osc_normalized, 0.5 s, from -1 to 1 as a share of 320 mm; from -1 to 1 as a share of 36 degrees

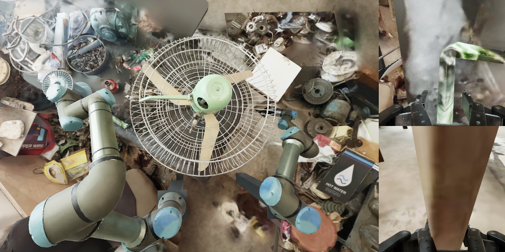R 661 -448 -588, 34 71 -62, 90 -44 -1, 42. L 501 658 30, -16 -27 -95, 86 -51 0, 52. Camera 340 212 1006, 10 -1 -99, -2 -100 1

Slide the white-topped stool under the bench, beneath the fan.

[0.006, -0.003, 0.011, 0.014, 0.013, -0.003, 0.96, -0.003, 0.001, 0.090, 0.000, 0.000, 0.000, -0.19]
